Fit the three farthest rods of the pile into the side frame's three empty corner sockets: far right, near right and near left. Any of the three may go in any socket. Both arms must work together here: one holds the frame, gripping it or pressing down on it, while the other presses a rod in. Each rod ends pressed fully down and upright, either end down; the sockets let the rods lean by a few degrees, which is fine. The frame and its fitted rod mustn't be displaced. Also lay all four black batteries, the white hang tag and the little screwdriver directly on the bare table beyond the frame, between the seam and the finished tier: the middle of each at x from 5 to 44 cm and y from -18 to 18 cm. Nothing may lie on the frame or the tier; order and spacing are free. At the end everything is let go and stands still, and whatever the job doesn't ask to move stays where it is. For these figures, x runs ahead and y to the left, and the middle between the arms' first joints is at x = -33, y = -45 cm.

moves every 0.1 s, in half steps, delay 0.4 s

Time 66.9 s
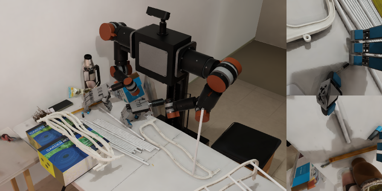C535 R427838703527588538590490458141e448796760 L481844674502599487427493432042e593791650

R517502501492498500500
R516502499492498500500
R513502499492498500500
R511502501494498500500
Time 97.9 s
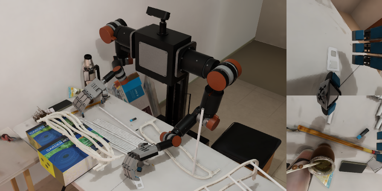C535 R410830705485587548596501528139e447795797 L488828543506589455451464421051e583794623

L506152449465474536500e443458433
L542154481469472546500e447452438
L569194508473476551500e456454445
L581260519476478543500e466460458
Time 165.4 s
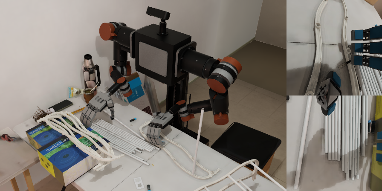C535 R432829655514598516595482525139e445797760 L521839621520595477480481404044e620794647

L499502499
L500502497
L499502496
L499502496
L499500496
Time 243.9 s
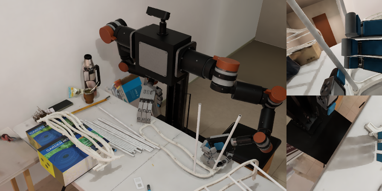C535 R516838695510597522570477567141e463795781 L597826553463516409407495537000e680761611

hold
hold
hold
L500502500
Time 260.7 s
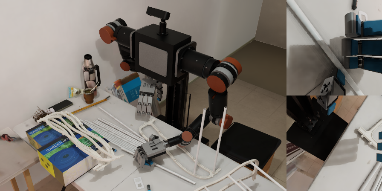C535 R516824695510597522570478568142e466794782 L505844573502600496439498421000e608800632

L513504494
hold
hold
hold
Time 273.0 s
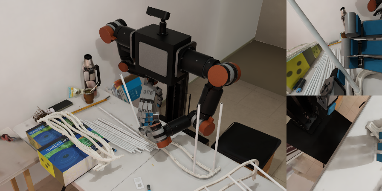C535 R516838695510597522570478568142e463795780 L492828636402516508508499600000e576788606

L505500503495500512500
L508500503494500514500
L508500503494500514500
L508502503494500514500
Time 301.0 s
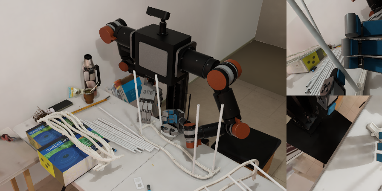C535 R516838695510597522570478568142e463795782 L526822633401506491491493599000e625791592

L485514516506500497500
L483518517506498497500
L485516516506498497500
L491512511
L494508505
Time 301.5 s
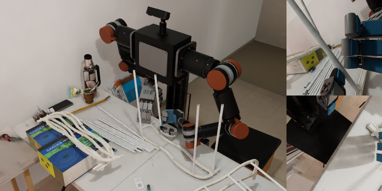C535 R516838695510597522570478568142e463795782 L524824635401507491490491599000e624791593

L497504503
hold
hold
hold
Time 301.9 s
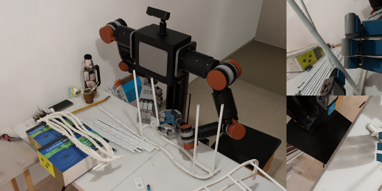C535 R516838695510597522570478568142e463795782 L522827637401509490490489599000e621793595

L497504500
L496506501
L499504501
L499502501
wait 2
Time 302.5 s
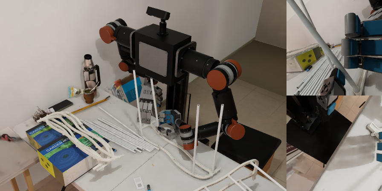C535 R516838695510597522570478568142e463795782 L521828637401509490490489599000e621793596

hold
hold
L503500503496500504500
L504500504491500508500
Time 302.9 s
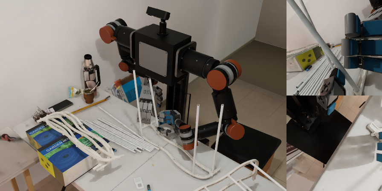C535 R516838695510597522570478568142e463795782 L521828637401509490489489599000e621793596

L505500506490500509500
L505500506488500508500
L505502506487500506500
L505502509487502506500
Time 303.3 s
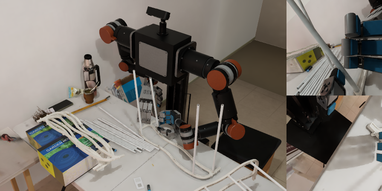C535 R516838695510597522570478568142e463795782 L521828638401505490490492599000e622793596

L505502509487502506500
L504504507487500506500e513492488
L503502503494500503500e509492486
hold
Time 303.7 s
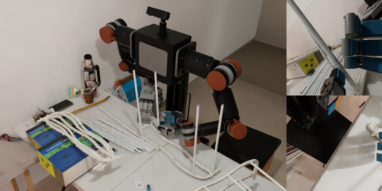C535 R516838695510597522570478568142e463795782 L522828639400498491491502600000e625792597

hold
hold
hold
hold
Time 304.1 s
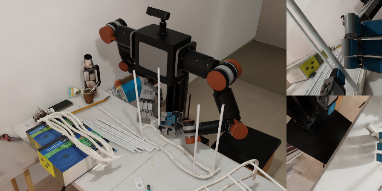C535 R516838695510597522570478568142e463795782 L523828640401495491491507599000e627792596

L501502501499500501500
L501504501497500503500
L503504503
L501504504496500501500
L500504503e502492485
L501504501e502490482
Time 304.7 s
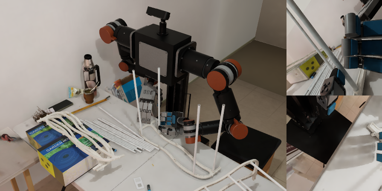C535 R516838695510597522570478568142e463795782 L523829640401494491491508599000e627792596

hold
hold
hold
hold
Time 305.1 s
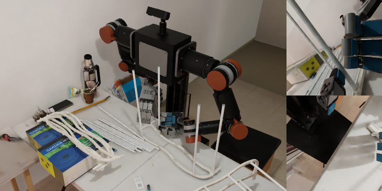C535 R516838695510597522570478568142e463795782 L523830640401493491490509599000e627791595

hold
L500502500
L500504500
L500504500
Le501494489
Le501494489
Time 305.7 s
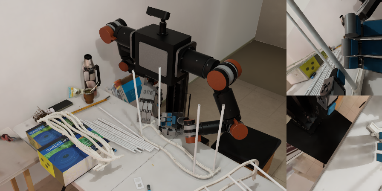C535 R516838695510597522570478568142e463795782 L523830641401493491491510599000e627790594

hold
hold
hold
L500500500499500501520
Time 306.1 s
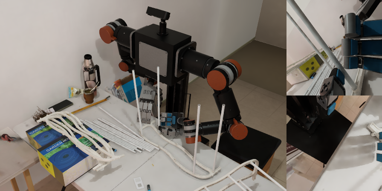C535 R516838695510597522570478568142e463795782 L523830641401493491491509599000e627790593

L500500500499500501520
L500500500500500500510
hold
hold
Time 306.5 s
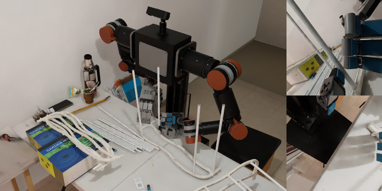C535 R516838695510597522570478568142e463795782 L523830641401492491491510599009e627790593

hold
L510500502
L519498507
R500492500 L528494507
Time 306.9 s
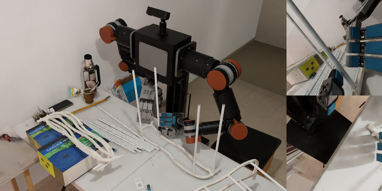C535 R516838695510597522570478568142e463795782 L523830641401493491491510599017e628790593

R500484500 L532492506
R500470500 L535488503e530476473
R500458500 L540484502e530468465
R501444499 L523492501
R501432499 L506500500
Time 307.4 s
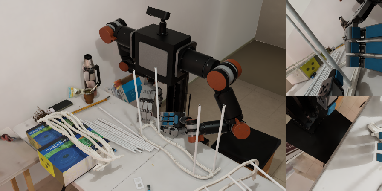C535 R516837695509597522570478568142e464795782 L529829642401492491491510599017e633788591

R503460500
R503492500 Le498494491
Le496494490
hold
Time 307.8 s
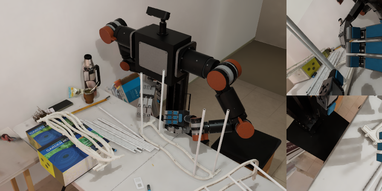C535 R516824695509597522570478568142e466794783 L534827642401493491491510599018e637784588

hold
hold
hold
hold
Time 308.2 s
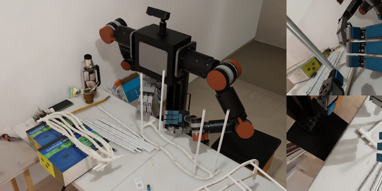C535 R516823695509597522570478568142e467794783 L534827642401492491491510599018e636784587

hold
hold
L501500499501498499500e503500500
L507498499507496496500e508498500
L517496498513494494500e517494501
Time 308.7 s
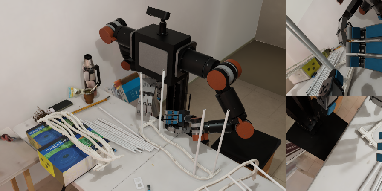C535 R516823695509597522570478568142e467794783 L534827642401493491490510599018e637783587

L524496494519490491500e527490503
L527496492525488489500e532488503
L532494485529484485500e537484502
L535492479531482483500e542478502
L537490475532480485500e542476502
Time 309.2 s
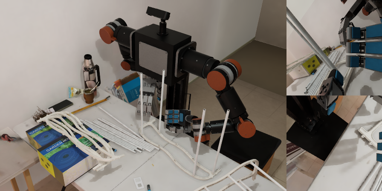C535 R516823695509597522570478568142e467794783 L537826642401498486486500599018e640782587

L536488468532476485500e544472501
L533488462534476483500e543468500
L532488455534476483500e540468497
L531488448529474485500e539464495
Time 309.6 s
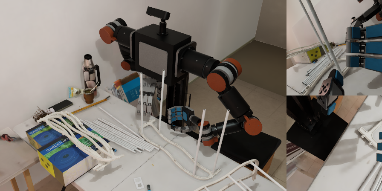C535 R516823695509597522570478568142e467794783 L544823637404514474471479594018e649777587

L529488445528474486500e536462495
L526490445526474487500e530464492
L524492443525474489500e526464493
L524494446523478490500e522468491
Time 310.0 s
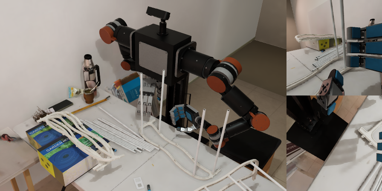C535 R516823695509597522570478568142e467794783 L551820627414533461451462578018e657770587

L520496450519480491500e516472491
L515498457515482492500e513474491
L513498464510486493500e509480492
L511498474509490495500e506486495
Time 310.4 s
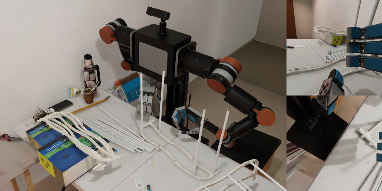C535 R516823695509597522570478568142e467794783 L556818614425548454434453558018e663763585

L506500486506494497500e503492497
L502502496e501498499
hold
hold
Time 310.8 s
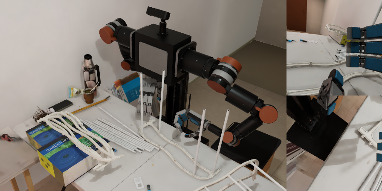C535 R516823695509597522570478568142e467794783 L558817606433556451426451546018e666759583

hold
hold
L499500501e500500500
L496502501500500497500e498508504
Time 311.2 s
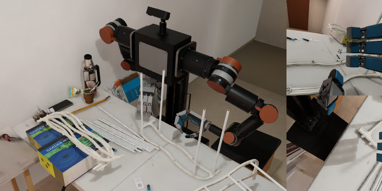C535 R516823695509597522570478568142e467794783 L559817606434556450425451544018e666758583

L491506502e498516510
L484510503503498497500e495526515
L480514502505498493500e492534521
L476514500505496493500e490538525
L470516500505494493500e486542529
L466518498505494490500e481548533
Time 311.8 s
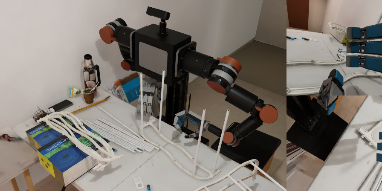C535 R516823695509597522570478568142e467794783 L556819606436560451423453543018e665763586

L462518494506490489500e475552535
L457520490508488488500e470552538
L454520487509486489500e462554539
L451516484511484488500e458554543
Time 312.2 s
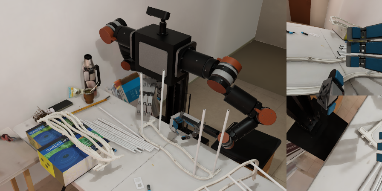C535 R516823695509597522570478568142e467794783 L550823606444567452417458537019e661772593

L451516484514482485500e449552542
L447512480515478487500e447548542
L447510480518478487500e441546542
L447506480521478487500e435542539
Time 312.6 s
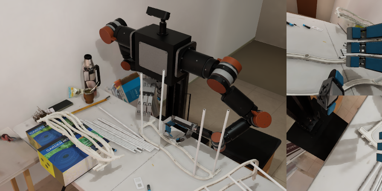C535 R516823695509597522570478568142e467794783 L540828604458577452409465524019e652784602

L446502481522476486500e434536537
L446500481523474487500e434530537
L448496484525474491500e433526536
L451492487525476491500e434520535
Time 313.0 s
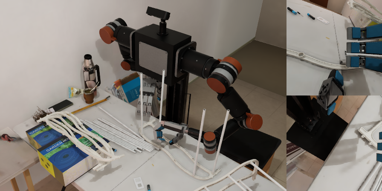C535 R516823695509597522570478568142e467794783 L531831601474587459404473506019e641792610

L452490489527478492500e435516529
L455488489526480493500e439512525
L459488491524480494500e445508522
L465488494521482497500e452504521
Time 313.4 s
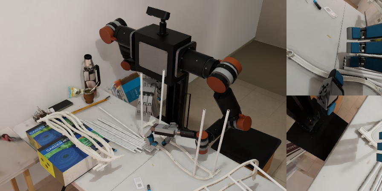C535 R516823695509597522570478568142e467794783 L520831598490596474403485482019e627798618

L470488497519486497500e459502518
L475488499516490497500e465500512
L482492498510492499500e475500509
L487496498506496500500e488500505
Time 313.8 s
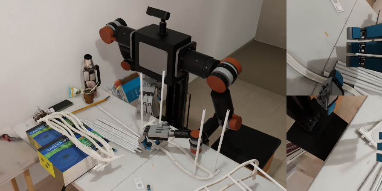C535 R516823695509597522570478568142e467794783 L512829596497600492406495465019e615800623

L494498500e494500500
hold
hold
hold
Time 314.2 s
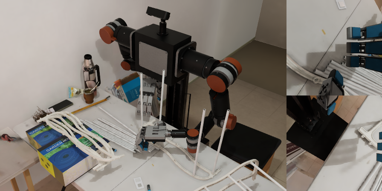C535 R516823695509597522570478568142e467794783 L508827596499600501409500460019e610801625

hold
L483504508499502496540
L468510515499506493540
L461510516498508491540
L458510516498508489540
L458508516498508491540
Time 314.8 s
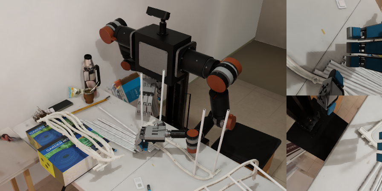C535 R516823695509597522570478568142e467794783 L506828597501600501408501460042e607800624

L458510516498508491540
L458510519498508491535
L459508520499506493519
L462506523500502494506
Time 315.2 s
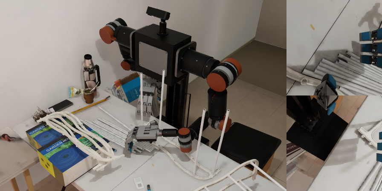C535 R516823695509597522570478568142e467794783 L497831600509600499406508466104e599799621

L463504525
L466504528500500497500
L467504529499498496500
L466504528e489494502
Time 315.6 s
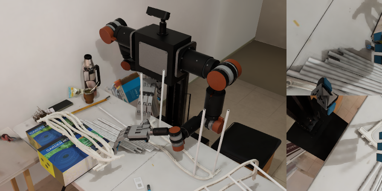C535 R516823695509597522570478568142e467794783 L489833605515599498406514469139e591797620

L467504529500498500500e492494497
L473504527499496499500
L473502527500494497500
L474502525501494499500
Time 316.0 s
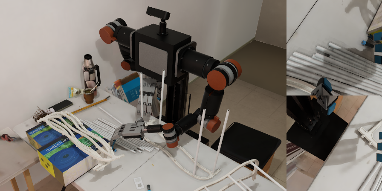C535 R516823695509597522570478568142e467794783 L481834611517599498406515468139e586795623

L479502524500494500500e500498500
L480502523500492500500e503500495
L480502523499494499500
L480500523499494499500
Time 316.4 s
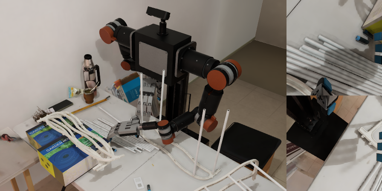C535 R516823695509597522570478568142e467794783 L474835617518598499408516463139e583794625

L480500520500494500500
L491500511e501500489
Le508502479
hold
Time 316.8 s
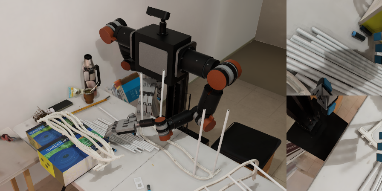C535 R516823695509597522570478568142e467794783 L470835621519598499410517459138e582794626

hold
hold
L493506504500498500500
L487510509500494500500
